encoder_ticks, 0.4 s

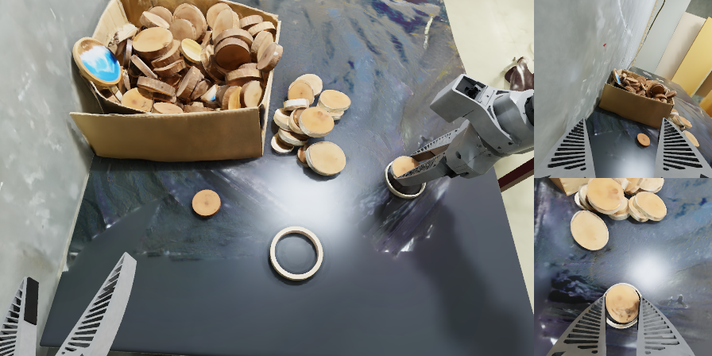R joints 13 -61 -94 -96 57 -61 28, 557 -264 46, 18 20 -96, 76 -66 1, 54. L joints 140 -17 -10 -167 -18 30 -12, 363 252 188, 94 -2 -34, 9 -94 32, 119. Camera 288 65 592, 43 -8 -90, -7 -100 6
2191,1356,979,955,2697,1352,2371,54,3641,1855,1938,153,1848,2393,1914,119

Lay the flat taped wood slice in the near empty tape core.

2176,1348,981,955,2704,1363,2351,48,3641,1855,1938,153,1848,2393,1914,118
